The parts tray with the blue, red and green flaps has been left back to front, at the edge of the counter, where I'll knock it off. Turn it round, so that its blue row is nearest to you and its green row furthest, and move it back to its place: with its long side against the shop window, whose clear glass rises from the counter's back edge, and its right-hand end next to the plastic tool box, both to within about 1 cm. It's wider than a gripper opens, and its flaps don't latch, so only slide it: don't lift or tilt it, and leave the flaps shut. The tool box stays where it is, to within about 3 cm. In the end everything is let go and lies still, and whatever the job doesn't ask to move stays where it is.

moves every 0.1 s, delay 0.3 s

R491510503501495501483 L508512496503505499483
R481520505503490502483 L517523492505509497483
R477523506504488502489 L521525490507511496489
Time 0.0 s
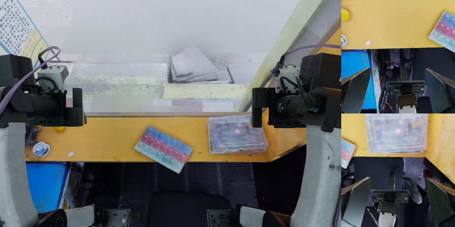C563 R568632311500588548600500500087 L423634313502588547600499497087

R472518508508485502482 L527518493513515495482
R470513511512483503482 L529517497517517494482
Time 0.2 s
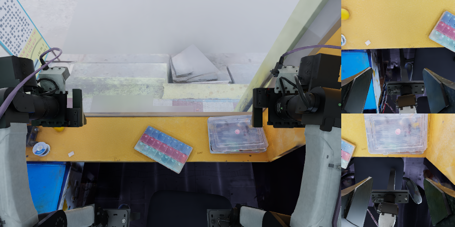C563 R567635311500589546600500501076 L423638312503589545600499496076

R471512510511484503489 L528517498516516494489
R470514512511483504482 L529518499516516493482
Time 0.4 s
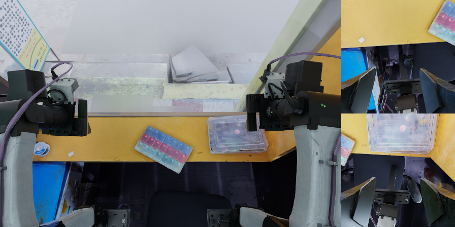C563 R564641311497590543600501506067 L426644308506589544600497492067

R469515513511482504483 L530519501516517493482
R470514512510483505489 L528517500515516494489
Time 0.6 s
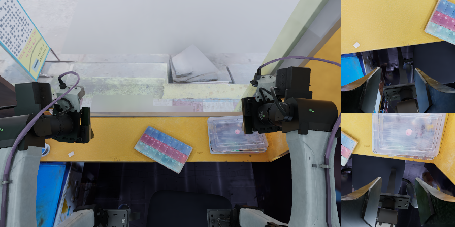C563 R559647312492589545599502515053 L431651305513587548598495483053

R469514512511482505482 L529517499515517493482
R468514513512482505483 L530518500516518493482
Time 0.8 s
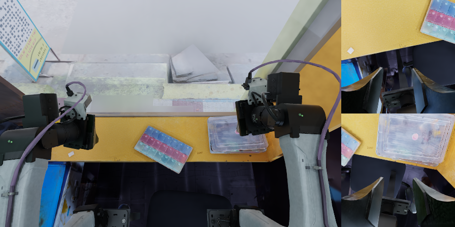C563 R556650313488588546598502520041 L433654304516585551597494478041

R469513511511483505489 L529517499515517493489
R468513512511482505482 L531518498515517493482
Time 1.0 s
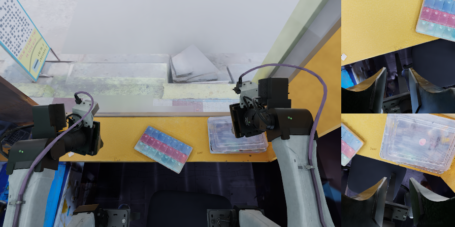C563 R551655314482587547596504529029 L438660303523581553595493470029

R467513514512482505482 L532517498516517492482
R469512512511483505493 L530516498515516493493
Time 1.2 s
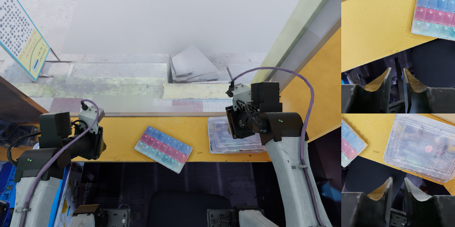C563 R548659314479586547594504535018 L440664301527579554593492464018

R468512512511482506500 L530516498515517492500
R467513513511482506500 L531517499516517492500
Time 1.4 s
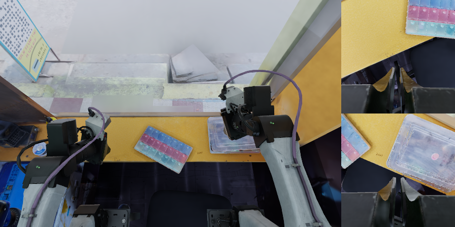C563 R543665316473584547590505543000 L445671299534576556589492456000

R468513512510482506500 L529515498515517492500
R467516512509482506500 L531515497516517492500
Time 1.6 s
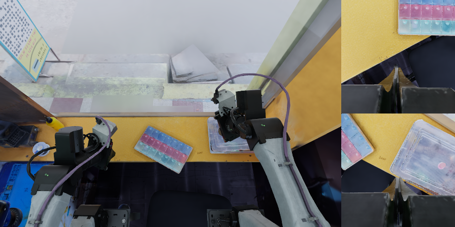C563 R540668316470583546587505548000 L448674298539573556587492451000

R466519514509481506500 L532515498517517492500
R468520512508482505500 L530514498516517492500
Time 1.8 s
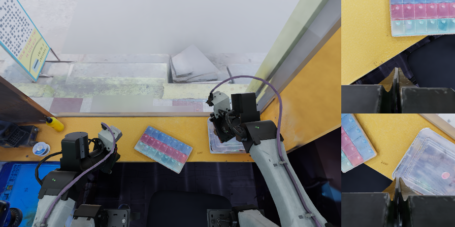C563 R535672317463581546582505556000 L452681295546570555582492443000

R466521512508481505500 L530514498515517492500
R465520513509481506500 L531513499516517491500
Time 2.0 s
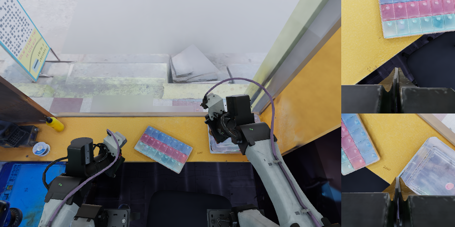C563 R531675319459579546578505562000 L456686294551566555577493437000

R467518512508482506500 L531512498516516491500
R466520511508481506500 L524506503514515492500
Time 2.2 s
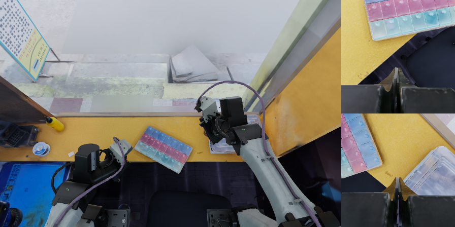C563 R528679319456578544574505567000 L459690292555564554574493433000

R467519511508482506500 L518496510512514493500
R468518510508482506500 L514492513511513494500
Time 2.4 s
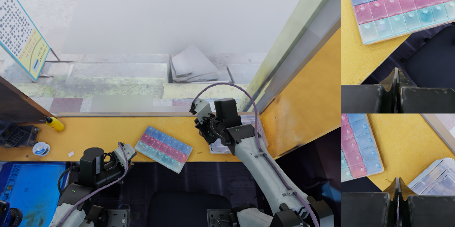C563 R523685320450576541568504574000 L463697290561560551567494426000

R475510507506486506500 L511493509508511495500
R478506507506488506500 L509491509508509495500
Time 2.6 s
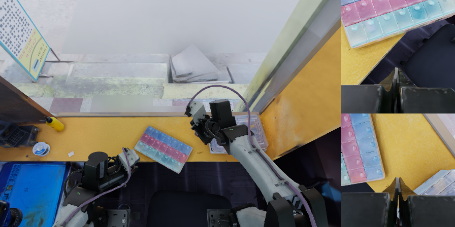C563 R520688321448575540564504577000 L465699290565558550564495423000

R479505505506488505500 L508490507508508495500
R479508503504488505500 L508490507507507496500
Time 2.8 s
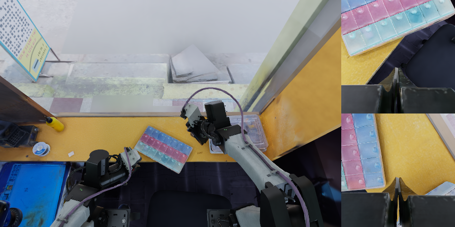C563 R516693323443574537557503582000 L466700291568557547559495419000

R481509500503489504500 L507491507506506496500
R484506500503491504500 L506491506505506496500
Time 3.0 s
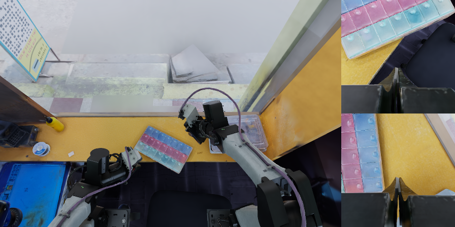C563 R514693324441572537554501584000 L467700292570555546557496418000

R485504500503491504500 L506491506505505496500
R485504500502491504500 L506489507505505496500
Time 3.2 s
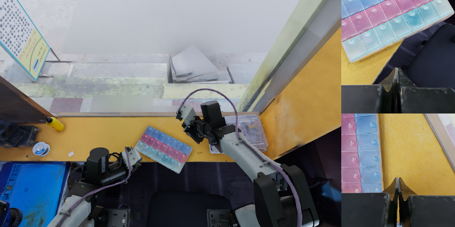C563 R512695325439571535551501586000 L467700292571554545555497417000

R485506499501491504500 L507488507506505496500
R485505499501492504500 L506488507505505496500
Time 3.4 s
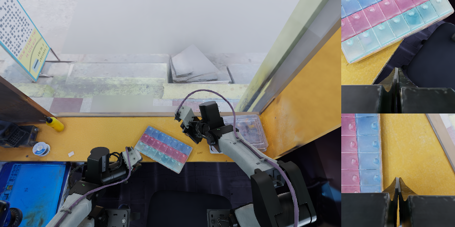C563 R511696325438570535549500587000 L467701292571555543554496416000

R487501499502493504500 L506487508506504496500
R489498499502494504500 L505486508506504496500
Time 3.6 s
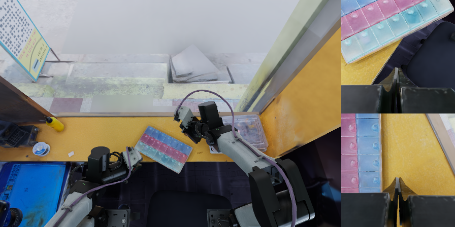C563 R510697325438570534548500588000 L468701292572555543553496416000

R491498498501495504500 L505486508506503496500
R491499497500495503500 L505487507505503497500
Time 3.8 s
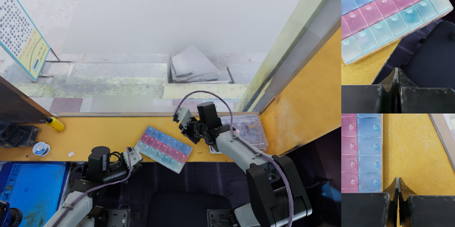C563 R509699325437570533546500589000 L468702292572555542552496415000

R492499496500495503500 L504490506504502498500
R492499496500495503500 L502493504
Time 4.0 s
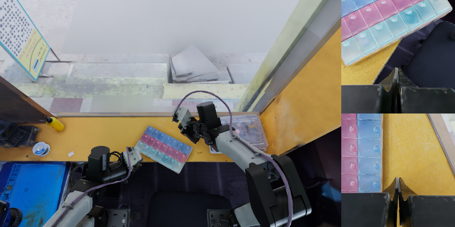C563 R509698326436569533546499589000 L468701292573554542552496414000

R493499497500496503500 L501498501
R495500498500497502500
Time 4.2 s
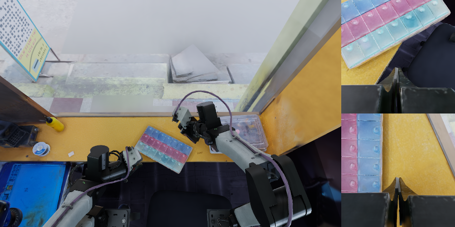C563 R508698325436569533545500589000 L469699294575551542550498413000

R497500499
hold
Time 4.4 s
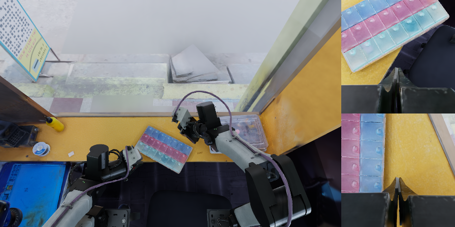C563 R508698325434568532544500590000 L469698294575551542550499413000

hold
hold
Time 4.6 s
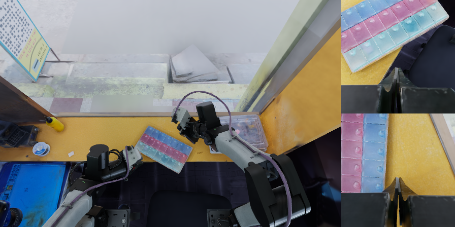C563 R507698325433567530542501591000 L469698294575551542549499413000

hold
R499504500 L500507504499502500500
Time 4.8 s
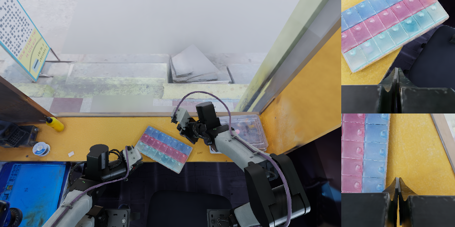C563 R506698325433567530542501591000 L469698294575551542549499413000

R497508501 L500513507499505500500
R497509501 L501514508500506500500
R499511500 L503513507501507500500
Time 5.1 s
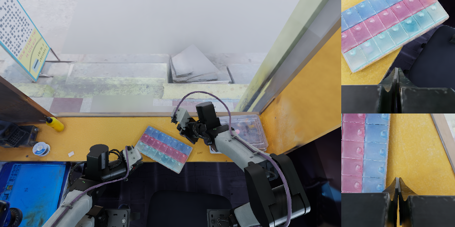C563 R506698325432567530541501591000 L469698294575550542549499413000

R501510500 L505505508504508499500
R502510501 L506503509504507499500
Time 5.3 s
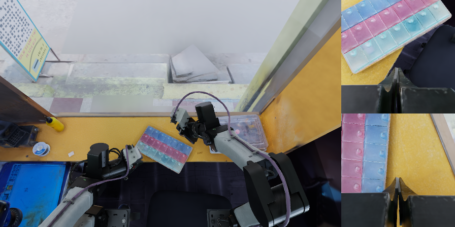C563 R505699325432567530541500591000 L469702295576553539548496412000

R502510501 L505505507503506499500
R502508501 L504505504502505499500
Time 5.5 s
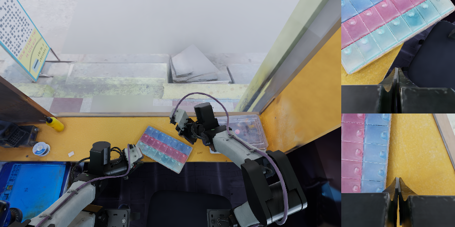C563 R505700325432567530540500591000 L469704295576553537546496411000

R502507501 L504505503501505499500
R503507501 L504505504501505499500
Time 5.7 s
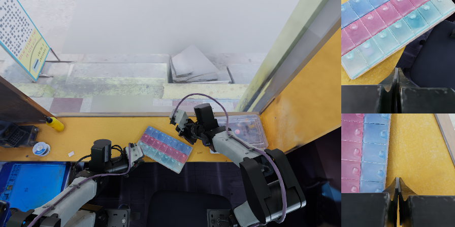C563 R505702325432567530540500591000 L470704297578552536543498410000

R503507501 L504505503500504499500
R503506500 L503504501500503499500
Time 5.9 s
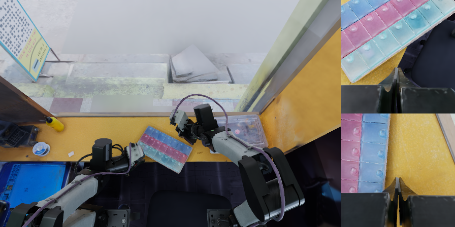C563 R505703325432567530540500591000 L470705298578552535541498409000

R503504500 L502503499
R503503500 L501502498
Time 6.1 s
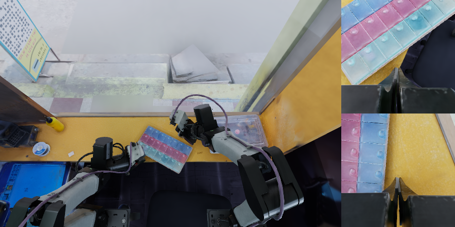C563 R505704325432567530540500591000 L471706299579551533539499408000

R503503499 L501503497
R503503499 L500503496
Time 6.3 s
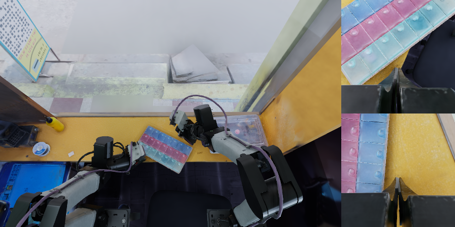C563 R505704325432567530540500591000 L471706300579551533539500408000

R502502500 L500504496497501500500
L500503497
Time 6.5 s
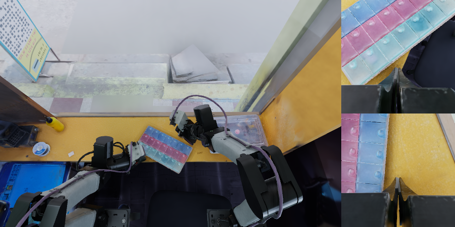C563 R505704325432567530540500591000 L471706300580550534539500408000

L500503497
L500502497
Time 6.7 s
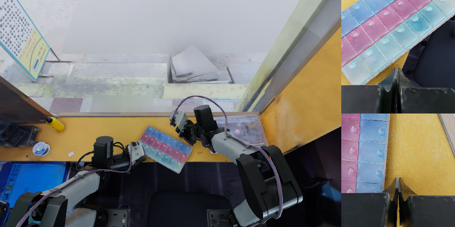C563 R505705325432567530540500591000 L471706300580550533538500408000

L499502496
L499502497
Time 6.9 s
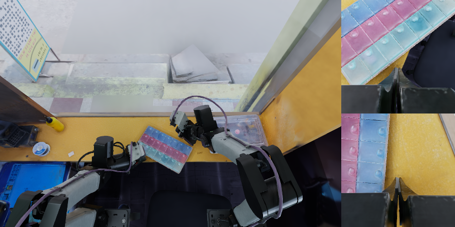C563 R505705325432567530540501591000 L471706300580550533538500407000

L499502497
L500502497
L500502498
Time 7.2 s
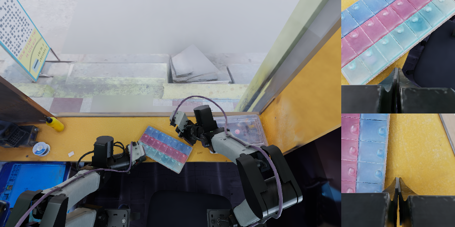C563 R505705325432567530540501591000 L471706300580550532538500407000

hold
hold
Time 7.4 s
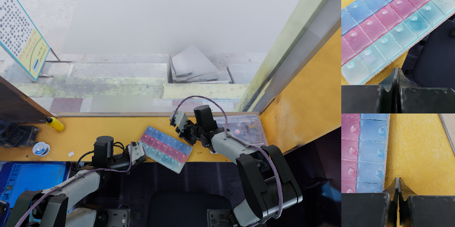C563 R505705325432567530540501591000 L471706299580551532538499407000

R502496494501502499500 L502499510501500498500
R503492488503504499500 L504498522502501497500
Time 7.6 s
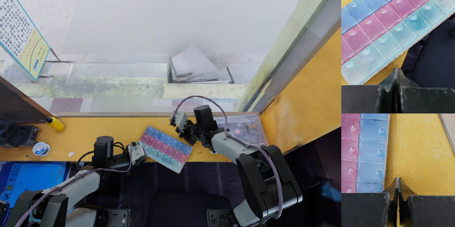C563 R505705325432567530541500591000 L471706299580551532538499407000

R508492482503504500500 L504497532503500496500
R509487483504504501500 L503494539505500495500
R507484487505504502500 L504493539506500495500
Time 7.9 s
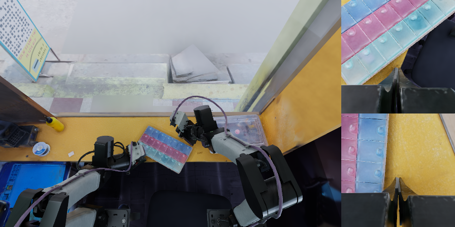C563 R507707323434569530543501590000 L471708300580552530537495407000

R506487484504506501500 L505493539506500496500
R502489481503507502500 L507494536506500496500
